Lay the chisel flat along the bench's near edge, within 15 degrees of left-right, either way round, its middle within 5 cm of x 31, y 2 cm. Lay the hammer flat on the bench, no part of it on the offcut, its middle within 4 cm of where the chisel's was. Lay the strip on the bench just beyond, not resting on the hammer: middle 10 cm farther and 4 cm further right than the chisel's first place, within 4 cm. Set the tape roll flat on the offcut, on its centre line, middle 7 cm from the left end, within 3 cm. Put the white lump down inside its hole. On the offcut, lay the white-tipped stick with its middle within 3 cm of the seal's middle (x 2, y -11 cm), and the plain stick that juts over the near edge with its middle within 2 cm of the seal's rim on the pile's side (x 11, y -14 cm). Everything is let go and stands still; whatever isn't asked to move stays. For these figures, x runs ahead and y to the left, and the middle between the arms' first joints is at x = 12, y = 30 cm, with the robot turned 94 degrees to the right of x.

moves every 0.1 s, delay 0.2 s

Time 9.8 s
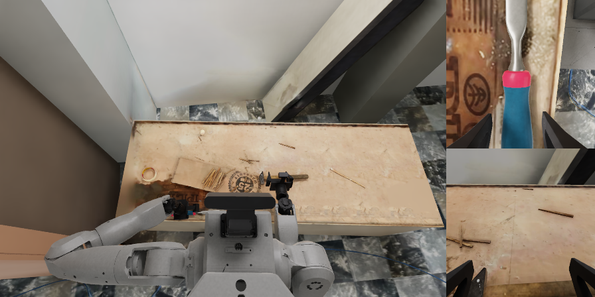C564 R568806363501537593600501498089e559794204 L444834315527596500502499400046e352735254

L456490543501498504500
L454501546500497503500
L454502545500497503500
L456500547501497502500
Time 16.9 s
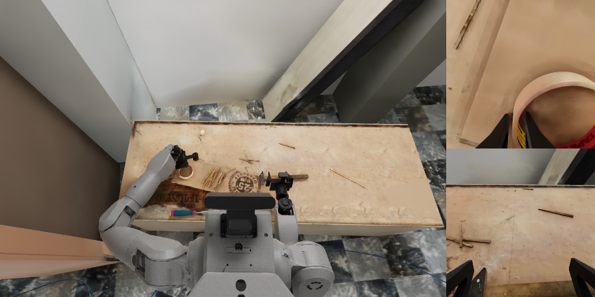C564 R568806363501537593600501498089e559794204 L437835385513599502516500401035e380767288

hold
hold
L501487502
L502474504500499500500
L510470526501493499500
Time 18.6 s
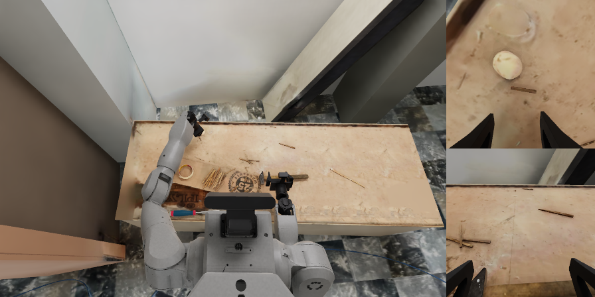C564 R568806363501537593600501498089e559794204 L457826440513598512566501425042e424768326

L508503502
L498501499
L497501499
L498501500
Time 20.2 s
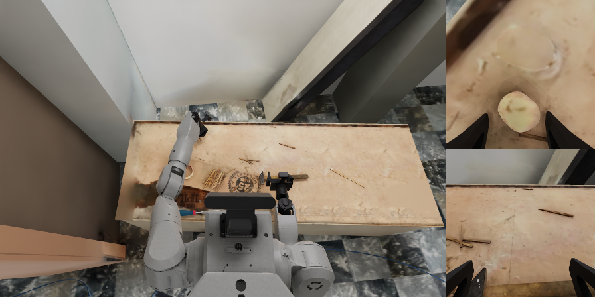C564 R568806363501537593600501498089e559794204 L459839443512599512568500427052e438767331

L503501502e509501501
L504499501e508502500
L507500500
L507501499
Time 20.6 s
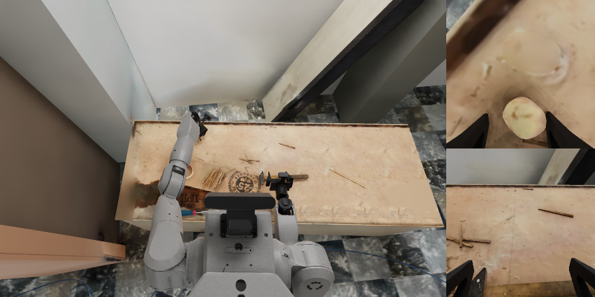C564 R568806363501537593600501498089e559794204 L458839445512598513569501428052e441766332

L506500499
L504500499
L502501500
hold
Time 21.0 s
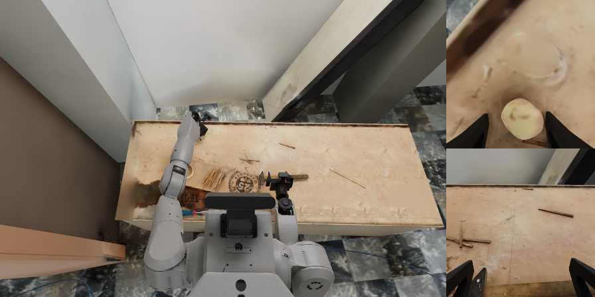C564 R568806363501537593600501498089e559794204 L459840445512598513569501428052e441767332

L502499501
hold
hold
hold
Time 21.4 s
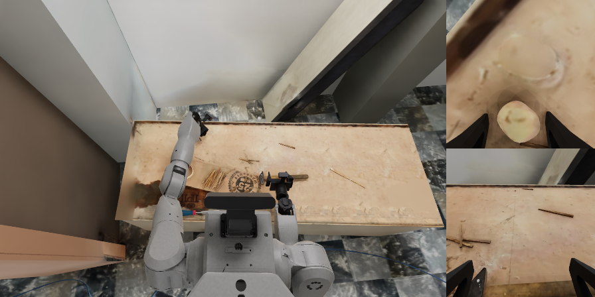C564 R568806363501537593600501498089e559794204 L460840445513598513569500427052e442767332

L500500500500500500464
L500500500500500500464
L500499500500500500478
L500499500500500500491
L499500500500500500491
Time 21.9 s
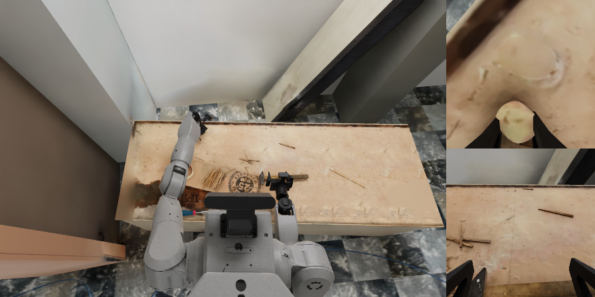C564 R568806363501537593600501498089e559794204 L460840445513598513569500427026e441767331

L499500500500500500491
L500487500
L500474500
L497461497501501500490
L491455494501502501490
L484468478501506501490
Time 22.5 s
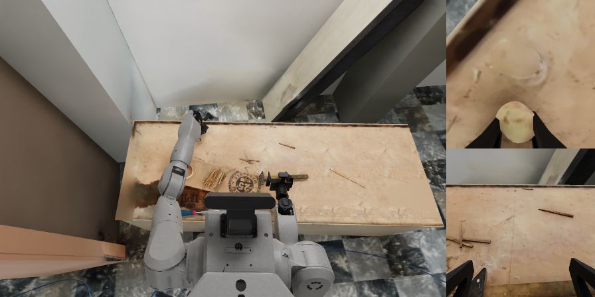C564 R568806363501537593600501498089e559794204 L462834443514598511568498427026e438768330

L479484465501508501490e461520468
L477501452500509502490e462525459
L480511448499510502490
L484508448499512501490
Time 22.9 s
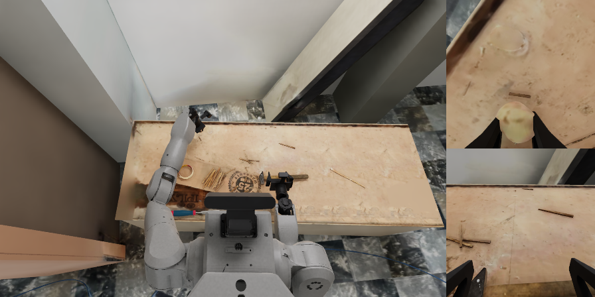C564 R568806363501537593600501498089e559794204 L456820433515598512560501420026e423772321

L481503452500511501490
L480501454500510501490
L480501454500510500490
L481502453500511500490
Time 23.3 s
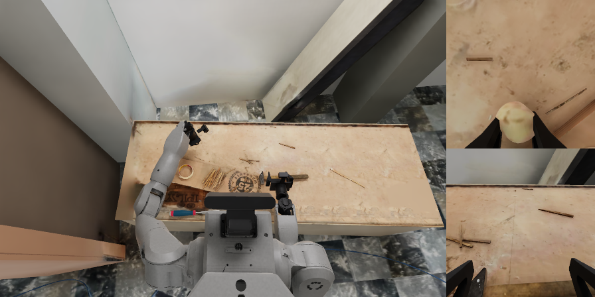C564 R568806363501537593600501498089e559794204 L452822413517598508546500411026e408778306

L482504451500511501490
L482503451500510501490
L483503451499511501490
L483503451499511501490
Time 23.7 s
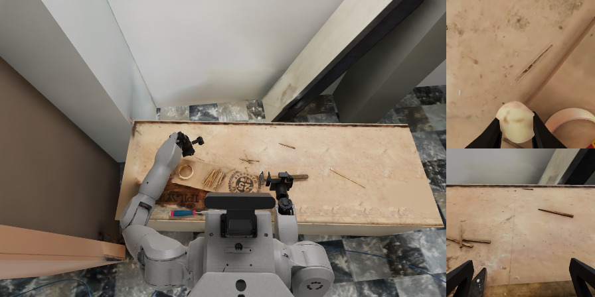C564 R568806363501537593600501498089e559794204 L446822395519598507531500405026e395778292

L483504452499510501490
L487519463499508501490
L490533476500505501490e488497478
L496532489e496500489
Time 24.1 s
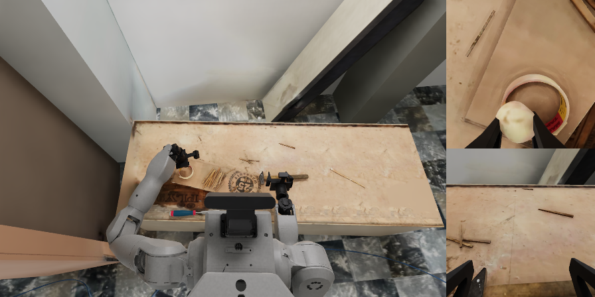C564 R568806363501537593600501498089e559794204 L439824378519598503518500402026e386776279

L498525493
L497514499
L498508503
L501504501
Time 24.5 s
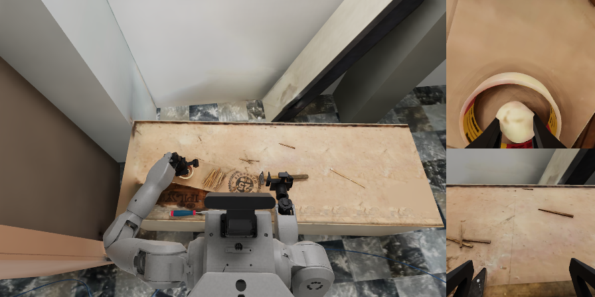C564 R568806363501537593600501498089e559794204 L438835374518598502516499401026e384776274

hold
hold
hold
L499500501500500500515
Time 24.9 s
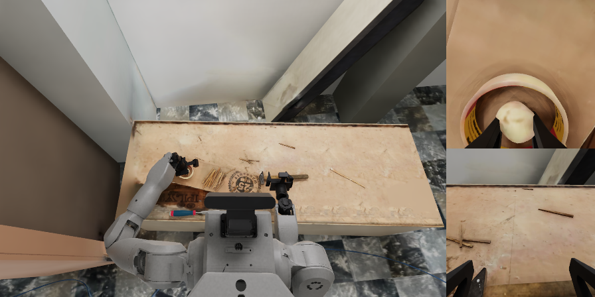C564 R568806363501537593600501498089e559794204 L439835375519598503516500401026e384777274

L499500501500500500515
L500500501500500500510
hold
hold
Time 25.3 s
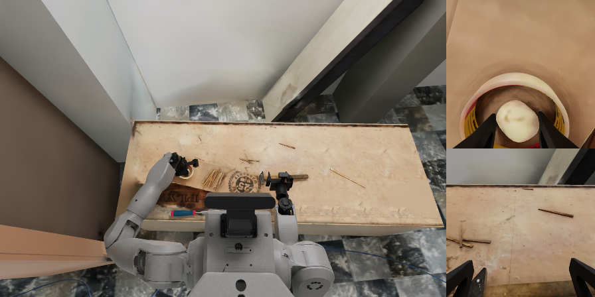C564 R568806363501537593600501498089e559794204 L439835375519598503516500401039e384777274

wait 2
R514502500496497500460 L500487500
R527504501493493500460 L500475500
R550504503489489498460 L490458497501500499500
R560504505487486497474 L478446496502500498500
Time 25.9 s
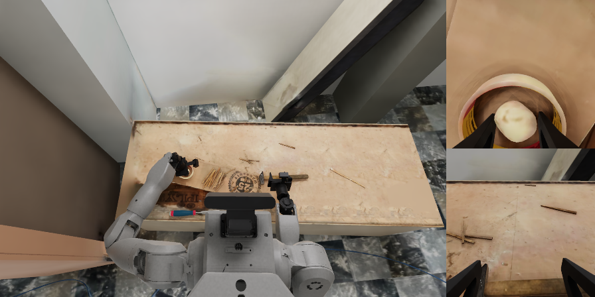C564 R570808362497541591600503502064e563794205 L439834374519598501516498401039e383776274

R566507505483483496490e596488526 L458458487502500496500
R574508505482481495500e610476530 L446477479501500494500e461465465
R584508505479479493500e623462534 L441491469499501493500e461462456
R595509505477477492500e636445540 L438493464499501493500e465461454
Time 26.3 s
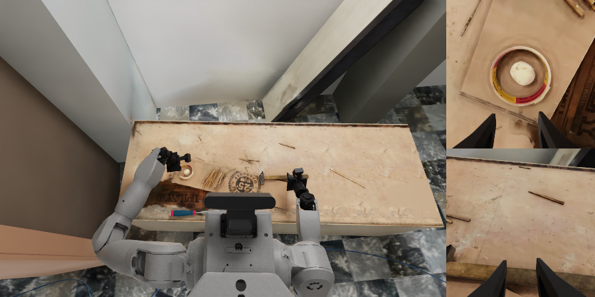C564 R590810363484555582598502517027e587793211 L427813373527596507516502401039e373767269

R609508505474475490500e646427547 L438489468500501492500e471464455
R622508506472472488500e653409555 L436487468501501491500e475465455
R635507506470469485500e656392565 L443489470500501492500e480469460
R648506507467467482500e656376575 L447491473500501493500e483473465
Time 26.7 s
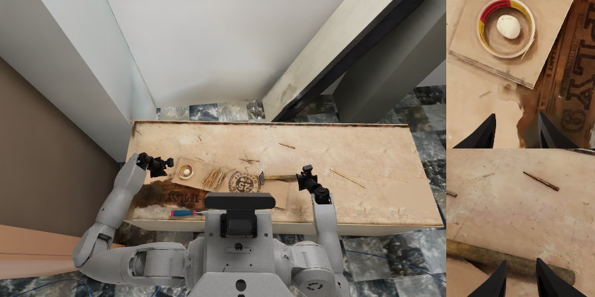C564 R600814363477564573596501530027e606787215 L413811366534594505515500401039e365758258

R662504508466465479500e652363586 L458493478500501495500e488479473
R669501508465463477500e643359593 L470496483500500496500e491484480
R663498507467466478500e627365590 L484501488e495491489
R671497507466465475500e616366596 L496504494
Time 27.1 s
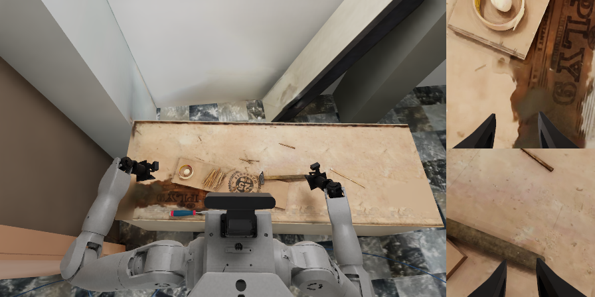C564 R613818363471573562591500542027e624777221 L398807360541591507515501401039e360752250

R669493507468467475500e602374593 L502503497
R671491508469467474500e588382594
R672488507470469473500e575392592
R671488506472470473500e561406588
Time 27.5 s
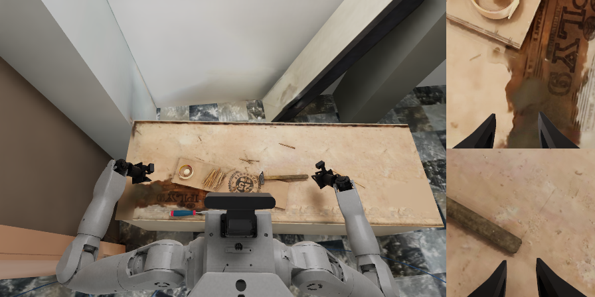C564 R624823364468581549584500555027e640764230 L395808358541591506515499401039e359750247

R671488505474472472500e548421583
R665488504477474472500e535437576
R656488503479477474500e523453569
R638502500482480477500e511474561
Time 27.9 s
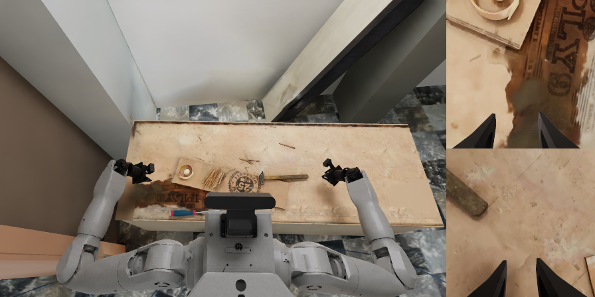C564 R642827365469590532572500569027e651752242 L395808358541591506515500401039e359750247

R620519496483483480500e501491556
R600524494486487483500e496499547
R580525494488490487500e494504540
R561517496491493490500e494504531
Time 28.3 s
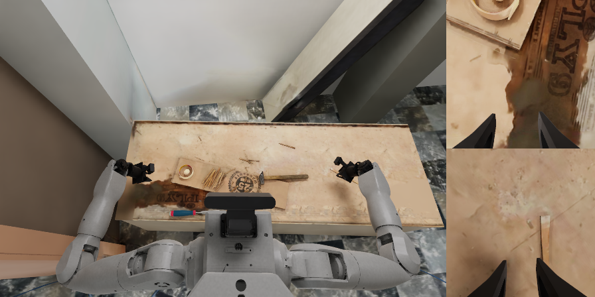C564 R665830366480596518562498579027e654747254 L395808358541591506515500401039e359750247

R540510499494496494500e496503522
R521503502497498497500e497502513
R505497505
R498496504
